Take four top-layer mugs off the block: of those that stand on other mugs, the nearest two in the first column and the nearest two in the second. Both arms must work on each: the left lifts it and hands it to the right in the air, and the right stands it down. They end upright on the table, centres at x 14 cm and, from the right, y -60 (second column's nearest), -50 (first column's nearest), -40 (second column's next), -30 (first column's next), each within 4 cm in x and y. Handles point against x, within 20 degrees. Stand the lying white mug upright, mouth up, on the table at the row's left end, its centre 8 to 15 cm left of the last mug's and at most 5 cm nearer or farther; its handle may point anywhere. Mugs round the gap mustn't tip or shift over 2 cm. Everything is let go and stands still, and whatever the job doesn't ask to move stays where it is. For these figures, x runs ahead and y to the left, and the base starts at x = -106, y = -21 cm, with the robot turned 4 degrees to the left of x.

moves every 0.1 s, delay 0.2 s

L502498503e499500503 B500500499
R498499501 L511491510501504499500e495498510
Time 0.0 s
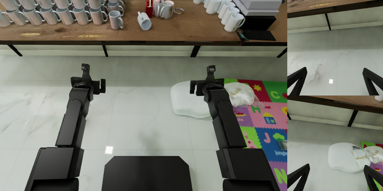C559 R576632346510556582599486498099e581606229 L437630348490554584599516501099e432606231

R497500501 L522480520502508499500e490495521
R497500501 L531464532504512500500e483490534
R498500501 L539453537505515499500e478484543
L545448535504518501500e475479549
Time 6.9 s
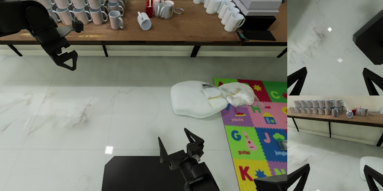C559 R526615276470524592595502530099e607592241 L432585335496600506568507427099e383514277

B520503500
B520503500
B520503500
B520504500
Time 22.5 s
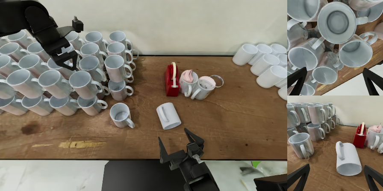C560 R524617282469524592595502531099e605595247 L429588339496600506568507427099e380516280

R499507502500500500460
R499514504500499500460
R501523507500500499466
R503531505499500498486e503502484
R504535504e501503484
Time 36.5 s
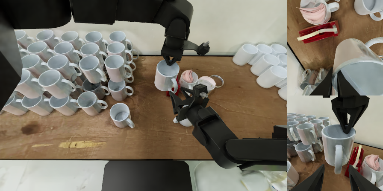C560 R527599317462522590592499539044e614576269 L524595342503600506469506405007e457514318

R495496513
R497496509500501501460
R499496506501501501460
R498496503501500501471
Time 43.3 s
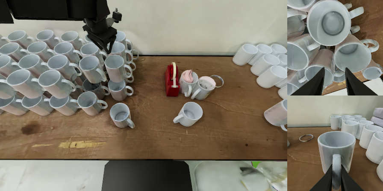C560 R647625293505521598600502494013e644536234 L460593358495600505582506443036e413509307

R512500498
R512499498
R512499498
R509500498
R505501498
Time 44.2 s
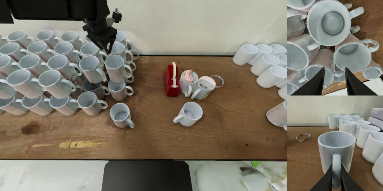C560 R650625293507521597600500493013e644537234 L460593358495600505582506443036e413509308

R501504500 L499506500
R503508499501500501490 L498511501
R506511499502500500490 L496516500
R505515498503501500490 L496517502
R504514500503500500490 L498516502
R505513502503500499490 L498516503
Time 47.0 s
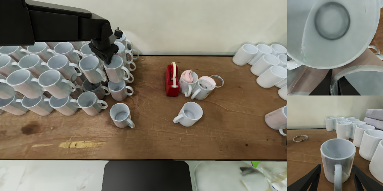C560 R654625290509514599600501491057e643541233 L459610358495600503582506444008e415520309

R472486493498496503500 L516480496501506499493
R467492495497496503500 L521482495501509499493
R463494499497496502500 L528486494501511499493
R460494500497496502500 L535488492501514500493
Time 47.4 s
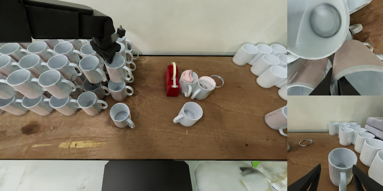C560 R647618289507514599600500493057e645532234 L463605355495600503579506439008e416518310

R459493502498495502500 L536489492501515500493
R459493503499495503500 L534489492501515500493
R461492504499495503500 L531490492501514500493
R460491506500495502500 L532490492501514500493
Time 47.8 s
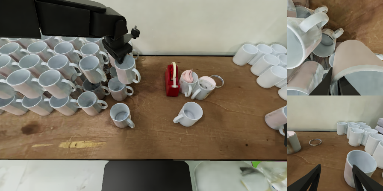C560 R633616290502516599600500498057e645530235 L477603352496600504566506425008e422516312

R461491506500495502500 L532490493501514500493
R459492506499495503500 L533490493501514500493
R460492505499496502500 L532490495501514501493
R459491505500495502500 L532489496501514501493
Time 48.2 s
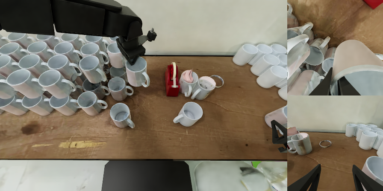C560 R620613293496517598600498505057e645531235 L490601348498600505550505414008e430515315

R457492504499495504500 L532489498502513500493
R457493504499496504500 L530489501502512500493
R457492505500495503500 L531489501502512500493
R457492505500495504500 L532489501502512500493
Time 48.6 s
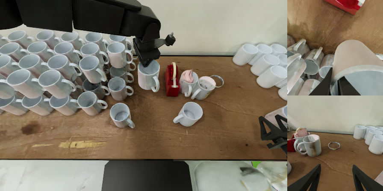C560 R609610295491518598599497510057e645532235 L502599344498600504533505406008e439514317

R458492504499496503500 L531488501501511500493
R458491504499496503500 L528489502502510500493
R457491504500495504500 L522490504502508500493
R459491505500495503500 L516491503502506500493
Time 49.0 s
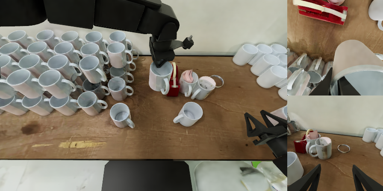C560 R595608298486519597599497515057e644537236 L515597342500600504515504401008e449513318

R460492504499496503500 L507493505
R459490504500496503500 L501493506
R458490504500495503500 L499494506
R459491504499495504500 L499494506
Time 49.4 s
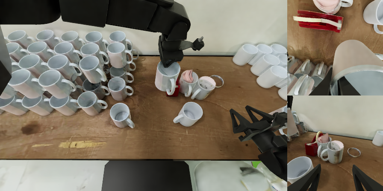C560 R579604301480520596598497521057e642546237 L521596341500600505507505400008e454512318

R461490504499495503500 L499494505
R460490504500495503500 L499494504
R460490504500495503500 L499496503
R460491503499495503500 L499499502
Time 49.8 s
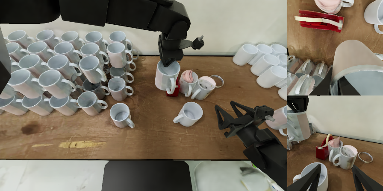C560 R565602304474520594596497527057e638555241 L521595342500600506507506400008e454512318

R461490504499495503500
R460490504500495502500
R461490504500495502488
R464492502499495503488
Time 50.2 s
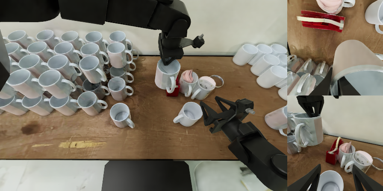C560 R552599307469521593595497532057e632564248 L521595343500600506507506400008e454511318

R475493501500497502493
R480494500500498502500
R481496499499497502500
R481495500500497502500
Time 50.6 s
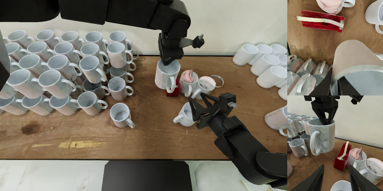C560 R542597309466522591593498535045e626571254 L521595343500600506507506400008e454511318

R485494500
R488497499499498501500
R489498498
R490496499e495506501
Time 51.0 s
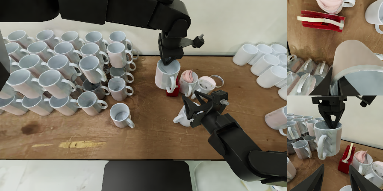C560 R537596310464521591593499537045e623573257 L520595343500600506507506400008e454511318

R488497498500498502500e494507501
R490498499
R493499499
R494499499
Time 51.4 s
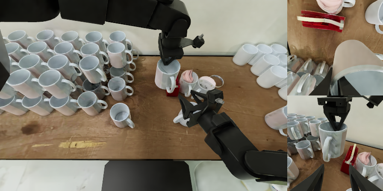C560 R533595310462522590592499539045e621575259 L520595343500600506507506400008e454511318

R496498500
R498499499
R498499499
R498499499
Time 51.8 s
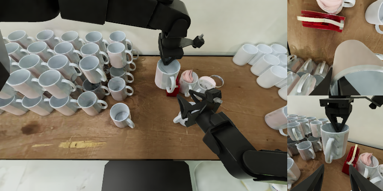C560 R532595310462521590592500539045e619577260 L520595343500600506507506400008e454511318

R498499499
R498499499
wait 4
R494500501500504500500
R488499503500509500500
R477500504499510501500
R478503507499511500500
R482505513500508500500e466523507
R486506516500506499500e477519495
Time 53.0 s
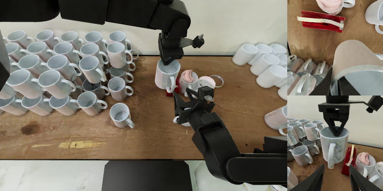C560 R527592312477521595597501523045e607585265 L520595343500600506507506400008e454511318

R500507518499507499500
R500508517498503499500
R502505516e500504492
R502501515e500506490
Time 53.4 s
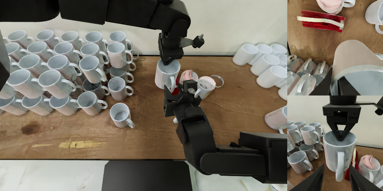C560 R522593317481521596598500519045e599590267 L520595343500600506507506400008e454511318

R504504508499503500460
R502509500498501499460
R502507499499501499470
R500506498499500500488 L502500499
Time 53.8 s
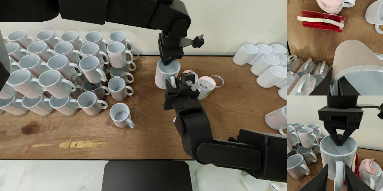C560 R523592322483520597598500517013e599591267 L520595343499600506507506400008e454511318

R500507497498500500488 L502500499
R500506497498500500488 L502499499
R500505498 L501500499500501500525
R500505498 L501500499500501500526
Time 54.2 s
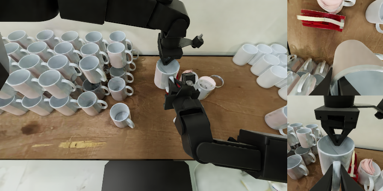C560 R523592322483519597598499517013e599591266 L520595343499600506507506400008e454511318

R501503499 L501500499500500500520
R500495502 L500503498
R500493502 L500503497
R500493502 L499503498
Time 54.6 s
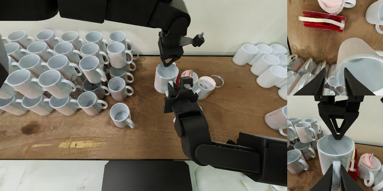C560 R523597321483524596598499517013e599592265 L520594343500600507507507400032e454511318

R499493502 L499503499
R500494501 L499494499
R499496501 L499483499
L498472501
Re501504493 L497466502501499499500
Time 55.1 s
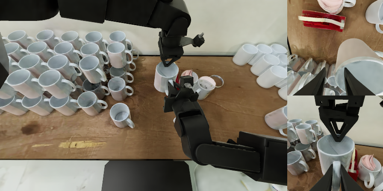C560 R523595321483523596598499518013e599592265 L520593343499600506507506400032e453509318

R509500497e508503486 L487474504500496499500
R520504493499503500490 L478483504500494499500e482480495
R529509487497502499490 L468494505500491499500e476484495
R536510487498503498490 L460499506501491502500
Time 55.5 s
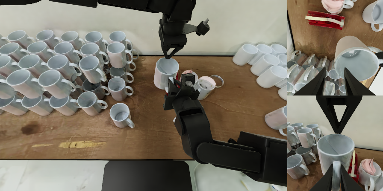C560 R523592321482519597598500518013e600592263 L519583343500600506510506401032e450504317

R540506487499503498490 L458505503499489501500
R537506486499503500490 L459506503499489501500
R537506485498503499490e530487467 L461505502499490500500
R537506485498503499490 L461504503499490500500
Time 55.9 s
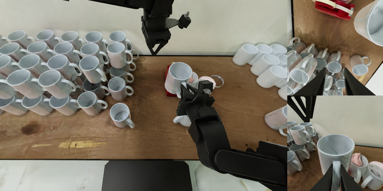C560 R537595316486520597599501514013e611588254 L503582346499600507526507404032e439500315

R538505485498503500490 L460504503499489500500
R538504486499503498490 L460504504500489500500
R538504485499503498490 L461504503499489500500
R537504486499503499490 L460504503499489501500
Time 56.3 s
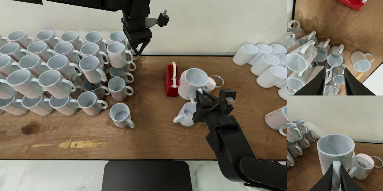C560 R551596311490520597600501510013e621581243 L489584348498600507540507409032e428501312

R538505485498503499490 L460504504500489501500
R538504486499502498490 L460504504500489500500e470507488
R537503486499502498490 L460503504500489500500e470508488
R538503486499503498490 L461504505500488499500
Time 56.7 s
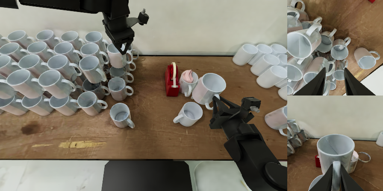C560 R562597307493520598600501507013e629573234 L476585350497600506552507415032e419501309

R537502486499503498490 L463508502499489500500
R537503486499503498490 L462508502499489500500
R537505488499502498490 L460508503499488500500
R537508490499502497490 L458510504499488500500
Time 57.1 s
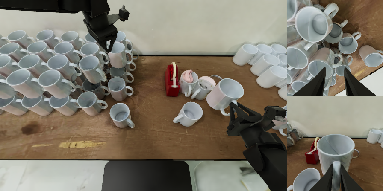C560 R577598301498520598600502502013e637560225 L461585353497600507565507424032e409503304

R540515493499502496490 L457513504498488500500
R539520495498502496490 L457514503498487500500
R541524496497503495490 L459515504499488501500
R540524497498502496490 L462516503499489501500e484515491
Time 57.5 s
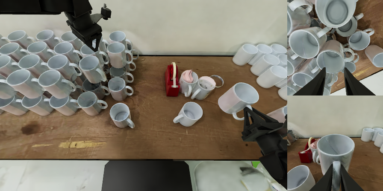C560 R587600298499519598600504500013e641550221 L448587355496600506574507433032e403504300

R539523497499502496490 L469515502499491500500e487515492
R541525497498503496490 L474513501499492499500
R541525497498502496490 L485505502500495500500
R543524497498502496490 L492503501
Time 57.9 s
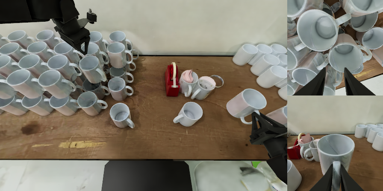C560 R599608297502519598600503498013e642545220 L436592356495600504582507443032e398508298

R543523497498503496490 L496503499
R541521497498503495490 L496503499
R531516497498502496490 L496503499
R527513497498502497490 L496503499
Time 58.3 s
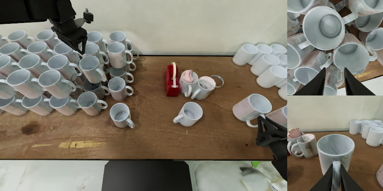C560 R612617296504520598600502496013e643544220 L434592357494600505583507444032e397508297

R523511497 L496503499
R523511497499502498490 L497502499
R522510497499502498490
R519508498499502498490
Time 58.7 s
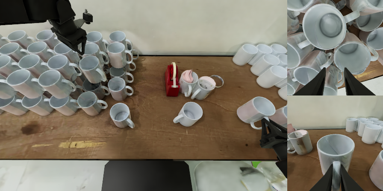C560 R618621295504520598600501495013e643544220 L434593356494600504583507445032e397509297

R517506498499502498490
R515506499
R515506499
R516506499
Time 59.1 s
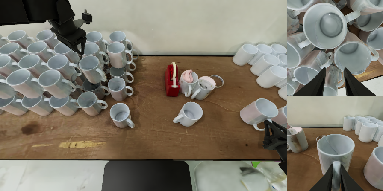C560 R621623295505521598600501495013e643545220 L433593356495600504583507445032e397509297

R515504500
R512502501
R510501502
R508500502
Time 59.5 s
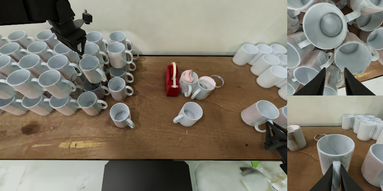C560 R623625294505522597600500494013e642545219 L433593356495600504583507445032e397509297

R508500502
R508500502
R508500501
R507499502
R504499501
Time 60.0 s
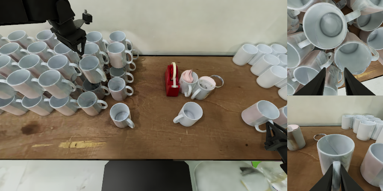C560 R624625294506522597600500494013e642545219 L433593356495600504583507445032e397509297

hold
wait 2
R503504500500501500490 L500505501
R505508500501502500490 L499511502
R507510502502503499490 L498516501
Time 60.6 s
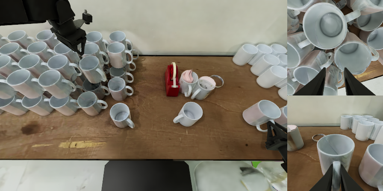C560 R625625294507521597600500493013e642546219 L434594356495600505583507445032e397509297

R506512501503503499490 L497517502
R504512500 L498517502
R503512500501501499490 L501517502
R501509499 L502517501
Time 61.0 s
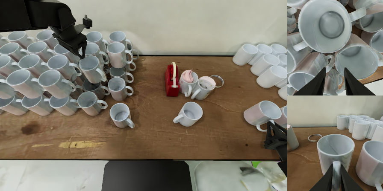C560 R628629295511518598599500489013e641550218 L432599357496600505584506447032e397513297

R499507499 L502517501e503514504
R497505498 L500516500e503514503
R497503499 L503515500
R497502499500498500540 L503509503500501500492
